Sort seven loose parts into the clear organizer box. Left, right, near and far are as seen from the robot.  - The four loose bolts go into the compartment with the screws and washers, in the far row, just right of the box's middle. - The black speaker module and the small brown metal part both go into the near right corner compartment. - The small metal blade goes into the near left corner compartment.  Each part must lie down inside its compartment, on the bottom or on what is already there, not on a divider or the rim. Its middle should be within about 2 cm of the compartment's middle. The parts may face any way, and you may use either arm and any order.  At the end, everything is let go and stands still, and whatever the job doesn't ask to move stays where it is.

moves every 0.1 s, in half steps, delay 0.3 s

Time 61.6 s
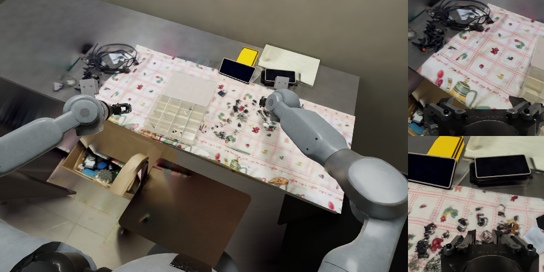C563 R573709400512582557598501478030e587613276 L417687378491582557599500516100e359614274

R497510508
R501506502
hold
hold
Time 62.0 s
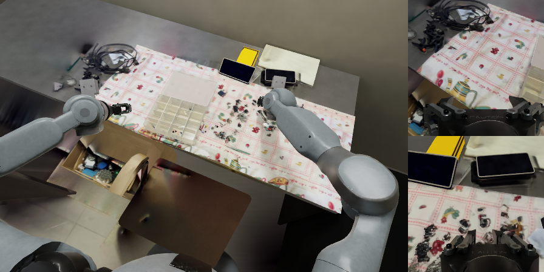C563 R572711402513582556597500477030e584615278 L417687378491582557599500516100e359614274

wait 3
R504514513
R508526530500496500500
R512532534
R518530529
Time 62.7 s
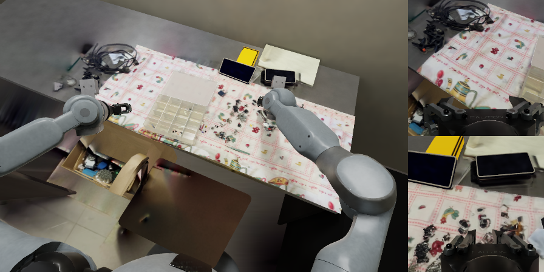C563 R572712403512582556597500477030e582617279 L417687378491582557599500516100e359614274

R515522522
R511518514
R509510509
R504506505
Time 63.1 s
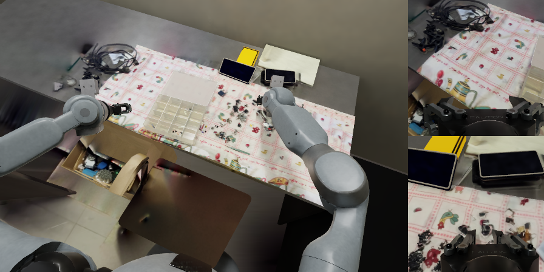C563 R573718409511582556598501479030e576622283 L417687378491582557599500516100e359614274

R504502503500500500495
R501500502500500500495
R502500499502500499492
R500500500502500499492
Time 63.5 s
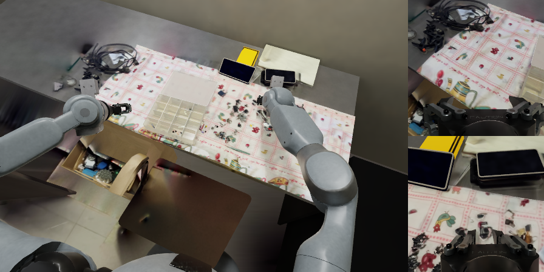C563 R574720410512582556598501479029e573624284 L417687378491582557599500516100e359614274

R500500500500500500492
R503498501499500498492
R503498501500500500492
R501498502500500500493
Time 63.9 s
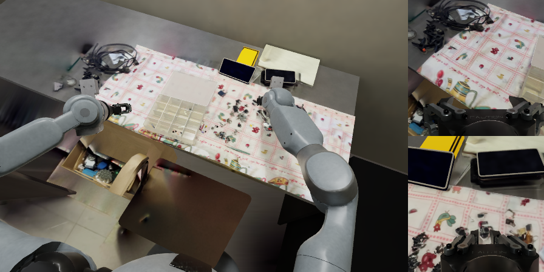C563 R574720410512582556598501479019e573624284 L417687378491582557599500516100e359614274

R501498502500500500495
R501498502500500500495
R498486496500498500506
R498472492
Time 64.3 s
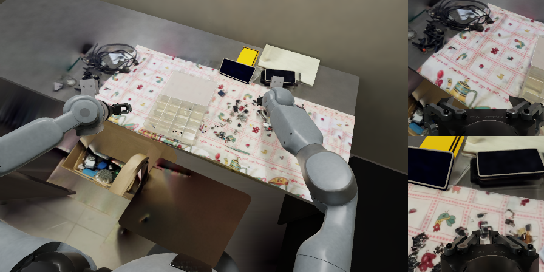C563 R574720410512582556598500479017e574624283 L417687378491582557599500516100e359614274

R498442487
R494422483
R491446491
R490480498e504478498
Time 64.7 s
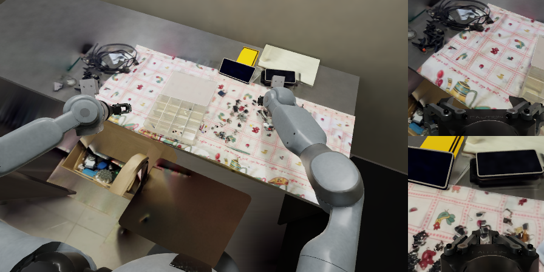C563 R575716407512583555598500479017e577621282 L417687378491582557599500516100e359614274

R493500499e496490502
R499494503
R498492505
R500494504
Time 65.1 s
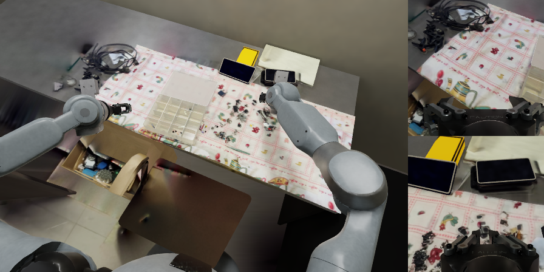C563 R574710406512583555598500479017e581615281 L417687378491582557599500516100e359614274

R499494503
R499494503
R502494504
R502494504
R502494504
R502494504
R502494504
R501494502
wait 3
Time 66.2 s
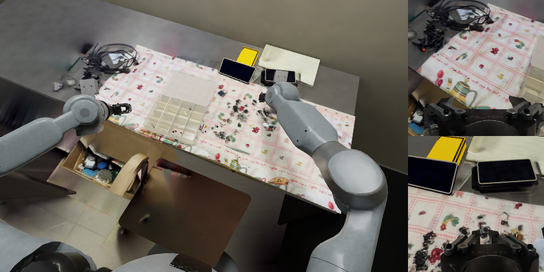C563 R574709406511582556598500480017e580614281 L417687378491582557599500516100e359614274

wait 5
R484488494500492500500
R470476488500484500500
R455464480499476498500
R447462473497472499500
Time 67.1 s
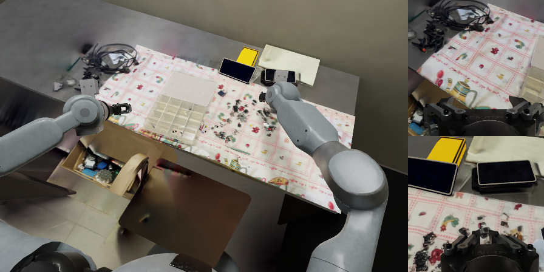C563 R573708406510582556598500481017e581612280 L417687378491582557599500516100e359614274

R437470471497470499500
R436482469499470498500
R432496466497470499500
R434500465497472499500e496466497
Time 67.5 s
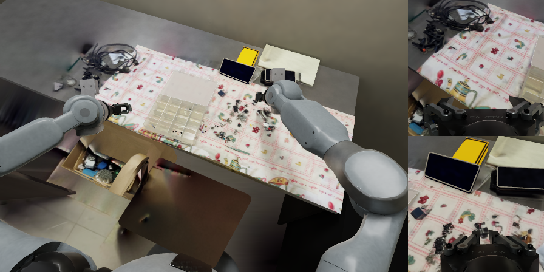C563 R563700402501582557600499500017e585606277 L417687378491582557599500516100e359614274

R434502465497472499500e493466499
R432502466497470499500
R431502467497470499500
R432502469499470498500
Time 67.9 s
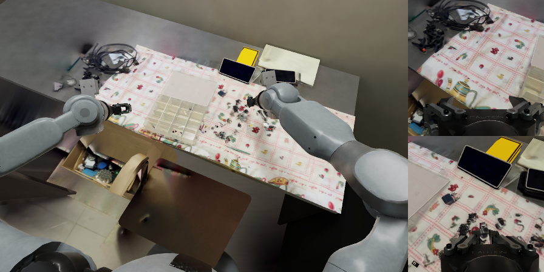C563 R550699395489583555598499520017e586600276 L417687378491582557599500516100e359614274

R431502467499470498500
R432504464497472499500
R431502467497472499500e479478508
R432500469497470499500e478480509
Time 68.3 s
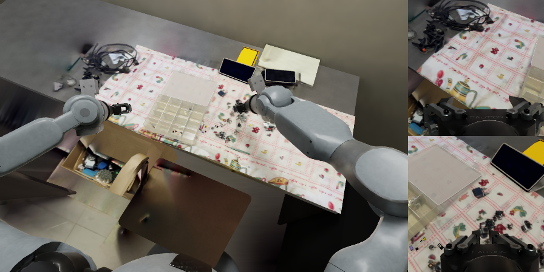C563 R536700388479583551591498541017e584596276 L417687378491582557599500516100e359614274

R435500467499470498500
R436502469500472500500
R432504464497470499500
R432502466497470499500
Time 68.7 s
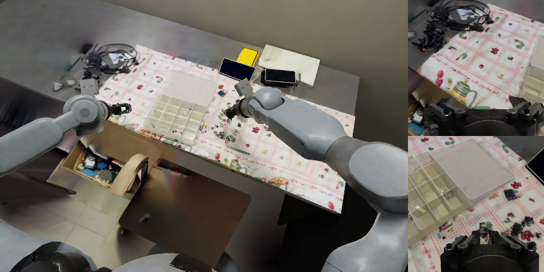C563 R523699382469584545581498559017e581593277 L417687378491582557599500516100e359614274

R434500470497472499500
R436502469497472499500
R434500470499470498500
R438500472499472498500e484512512
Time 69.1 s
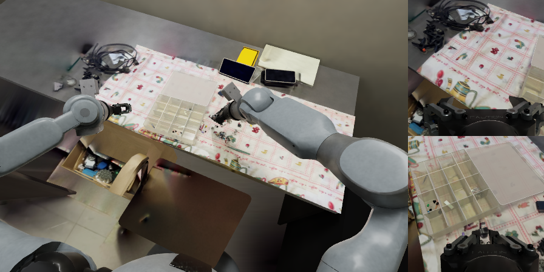C563 R509700375461585535566500575017e577592279 L417687378491582557599500516100e359614274

R437500471499472498500e486518511
R432502469498472501500
R438518472498472501500
R453530481498476501500
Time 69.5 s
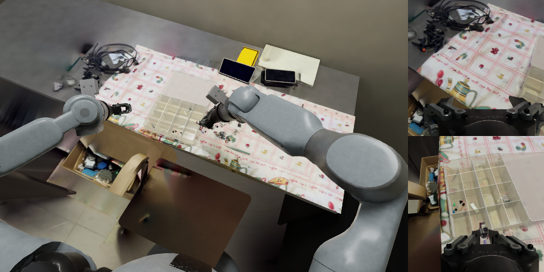C563 R496700368455586526549499587017e572592282 L417687378491582557599500516100e359614274

R476528487497486499500e494540512
R491530495e509546505
R494532501
R497534499
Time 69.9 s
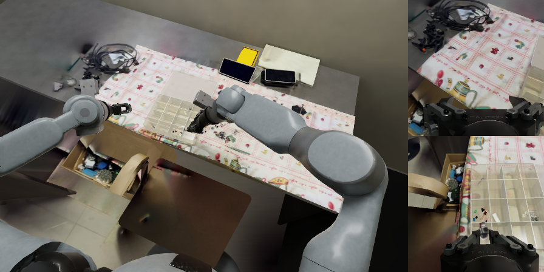C563 R486704363452586517533499594017e568596285 L417687378491582557599500516100e359614274

R498520501500498500500
R500518500e509530500
R500520500e513536498
R496520497
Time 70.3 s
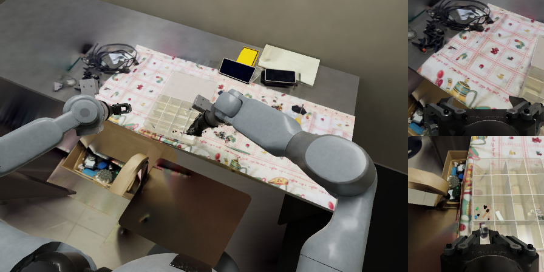C563 R485708363451586517533500595017e569603286 L417687378491582557599500516100e359614274

R497516499
R500516500
R500518500
R499514498e508526498
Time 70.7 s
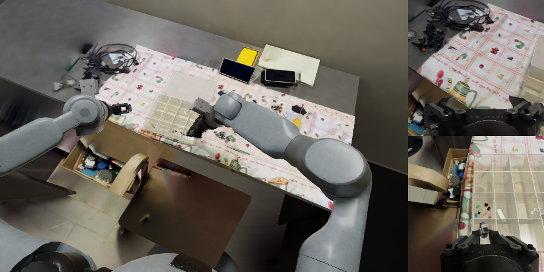C563 R486712363451586516532500595017e570607286 L417687378491582557599500516100e359614274

R500510500e508522498
R497502499
hold
hold
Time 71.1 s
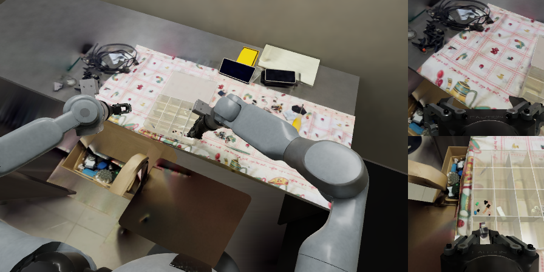C563 R486714363451586517532500595017e570610286 L417687378491582557599500516100e359614274

hold
R499502498500502500514
R500502500500502500505
R498484496
R496466497
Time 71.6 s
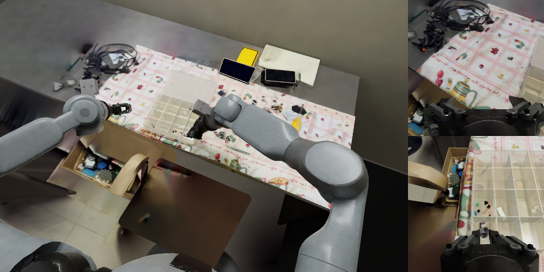C563 R486714364452586517533499595020e571610285 L417687378491582557599500516100e359614274

R501444502501504502500
R504432503501510502500e526472485
R524442508503516501508
R536454514504520503508
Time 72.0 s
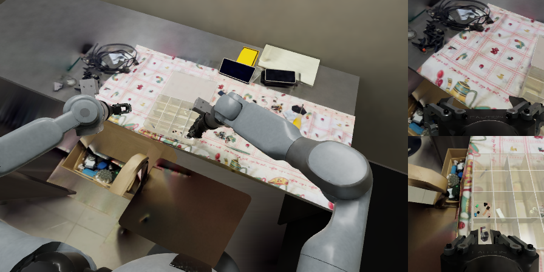C563 R486708363451586517534500594022e573608284 L417687378491582557599500516100e359614274

R553478519503522501506
R557492521503522501500
R561500521501522502500e525484483
R561502520501522502500e521480483
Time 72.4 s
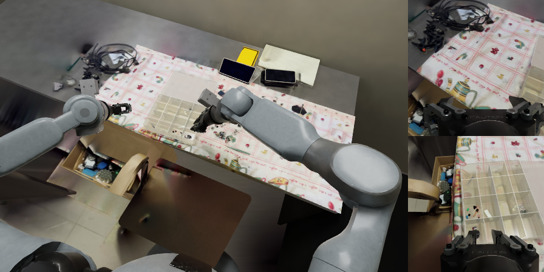C563 R494699367454585526548499588029e580604280 L417687378491582557599500516100e359614274

R567502523504522498500
R565500524503522501500
R563502520501522502500
R561504521501522502500e515486486
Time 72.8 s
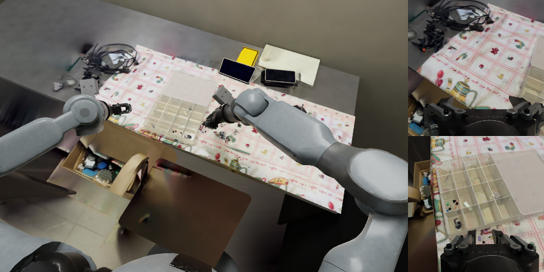C563 R507698373458584535562498579030e585602277 L417687378491582557599500516100e359614274

R561504521503522501500e510480488
R568502525504522498500
R567500523503522501500
R564502522501522502500
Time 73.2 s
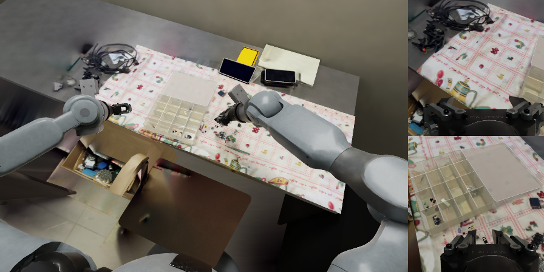C563 R520699378464583543574498567030e590602273 L417687378491582557599500516100e359614274

R565504524501524502500e507490492
R565502524503524501500e504484494
R570500526504522498500
R569498527503522501500
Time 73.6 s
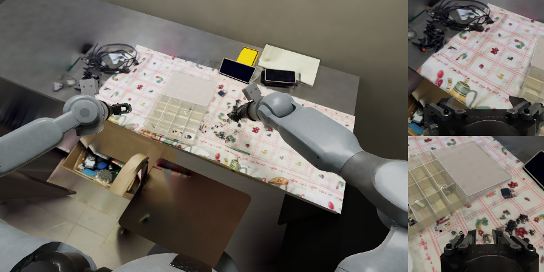C563 R533699382470582549584499554030e593601271 L417687378491582557599500516100e359614274

R569500527504524503500
R568504525503524501500e501496497
R565504524503522501500e496492502
R569500527504522498500
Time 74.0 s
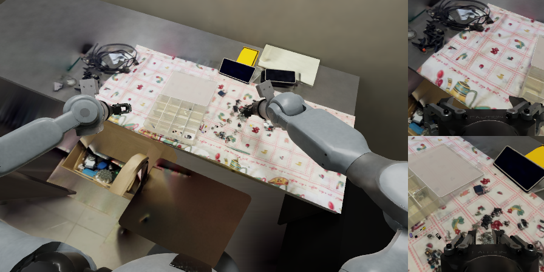C563 R547699388478580556592498539030e594600270 L417687378491582557599500516100e359614274

R567498528503522501500
R568502525503524501500
R570504526503524501500
R565504524502522504500
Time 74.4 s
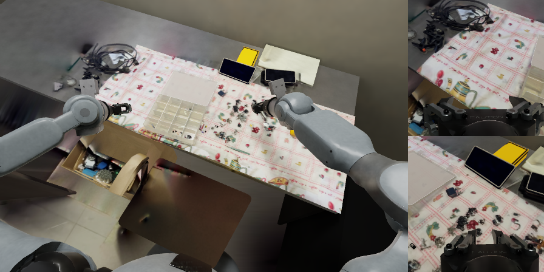C563 R560699393487579560597498524030e594601269 L417687378491582557599500516100e359614274

R565514524503524501500e490510512
R562524523503524501500e486514513
R535520512500512500500
R529526508500512500500
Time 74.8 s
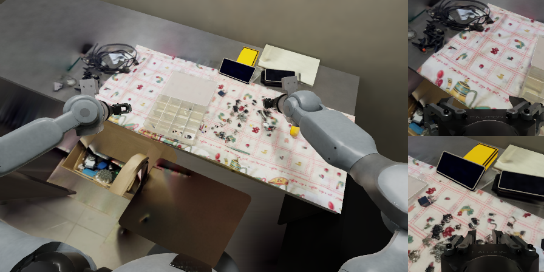C563 R574700398496578563600500506030e594604270 L417687378491582557599500516100e359614274

R525530510502514499500
R521536507501512502500
R512522507501508502500
R512516507
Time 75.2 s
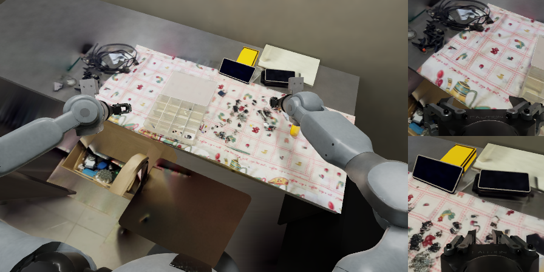C563 R581705401503577564600499496030e592607272 L417687378491582557599500516100e359614274

R508516507500502500500
R509518505
R508516503500502500500
R508514503
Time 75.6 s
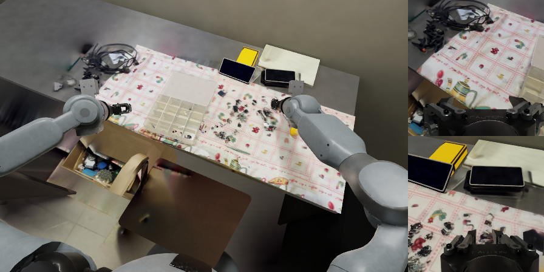C563 R584709402505577564600500492030e591610273 L417687378491582557599500516100e359614274

R508514503500502500500
R506514504
R504512503
R501508502
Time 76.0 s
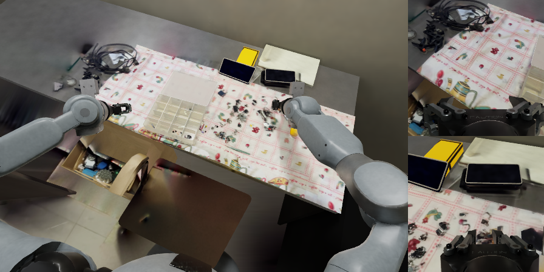C563 R586711403506577564600500490030e591613274 L417687378491582557599500516100e359614274

hold
hold
hold
hold
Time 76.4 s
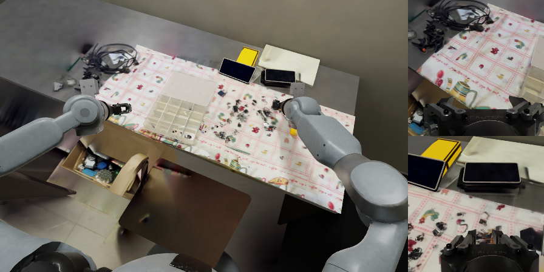C563 R587712403506577564599501490030e590614274 L417687378491582557599500516100e359614274

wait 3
R501512515497502499500
R502522532494502501500
R504528536494500501500
R516526532
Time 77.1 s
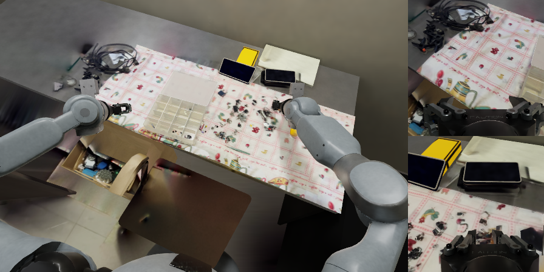C563 R586713404507577563599500490030e587616276 L417687378491582557599500516101e359614274

R518522523
R511520514
R510510506
R507506501
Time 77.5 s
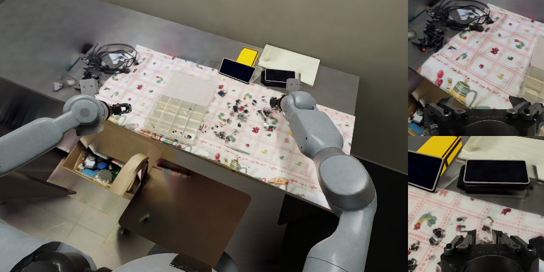C563 R586719410505579561600500491030e579622281 L417687378491582557599500516100e359614274

R504502500498502501495
R499502498498502501495
R500500500500500500492
R497500499500500500492
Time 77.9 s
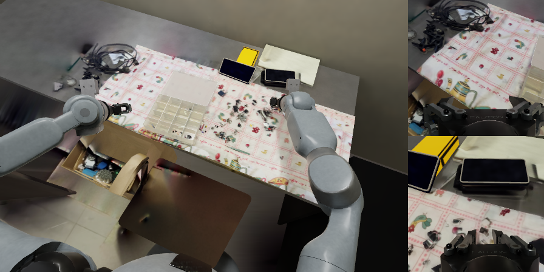C563 R587720411506579561599500490029e576625282 L417687378491582557599500516100e359614274

R499500498500500500492
R499500498498500501492
R502500499498500501492
R502500499500500500493
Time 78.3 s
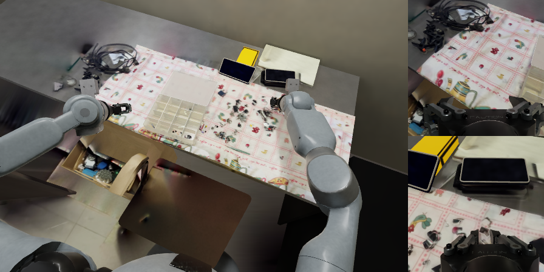C563 R587720412506579561599500490019e575626282 L417687378491582557599500516100e359614274

R501502497500500500495
R501502497500500500495
R504486494500502500506
R502474490
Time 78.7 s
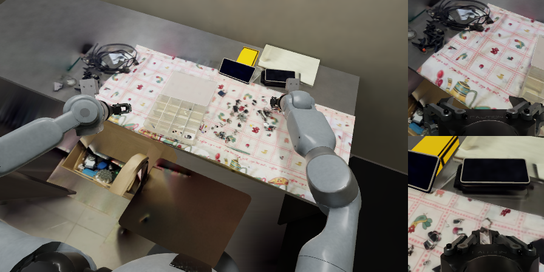C563 R587720412506579561599500490017e576625282 L417687378491582557599500516100e359614274

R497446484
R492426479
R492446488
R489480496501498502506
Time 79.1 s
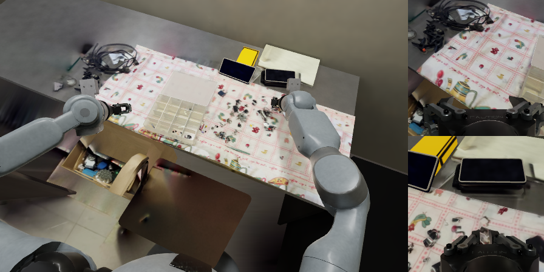C563 R588716409507580560599500489017e579621281 L417687378491582557599500516100e359614274

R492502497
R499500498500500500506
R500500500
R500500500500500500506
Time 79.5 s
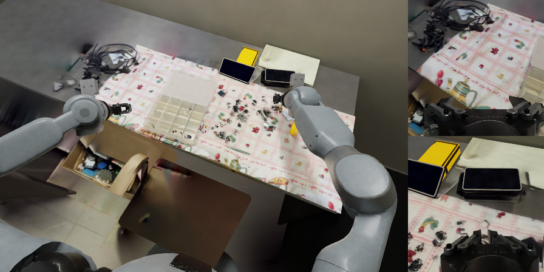C563 R587710408506579561599500489012e584615278 L417687378491582557599500516100e359614274

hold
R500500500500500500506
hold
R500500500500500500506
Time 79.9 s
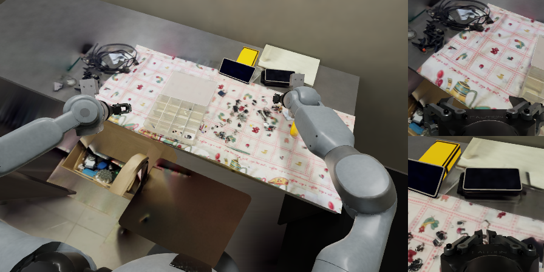C563 R586710408506579561599500489008e584615278 L417687378491582557599500516100e359614274

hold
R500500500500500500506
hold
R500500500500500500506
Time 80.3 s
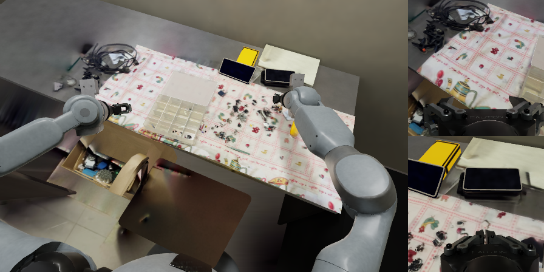C563 R586710408506579561599500489004e584615278 L417687378491582557599500516100e359614274

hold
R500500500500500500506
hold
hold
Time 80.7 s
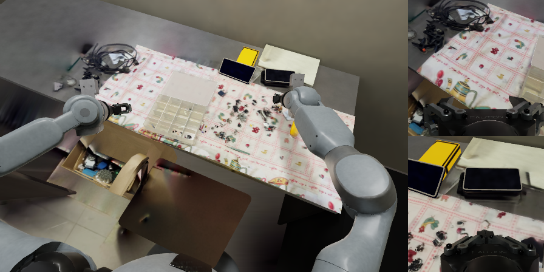C563 R586710408506579561599500489000e584615278 L417687378491582557599500516100e359614274

R503504488496500500530
R504506480492500502530
R505504482492500502522
R506498488498500501506
R506498488
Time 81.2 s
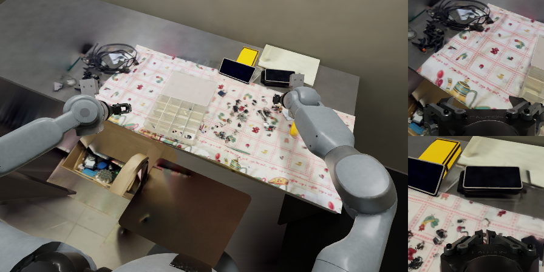C563 R587711406506581558599500490024e585614278 L417687378491582557599500516100e359614274

R506502484
R502502486
R502500486498500501500e505484496
R504498489e502484499
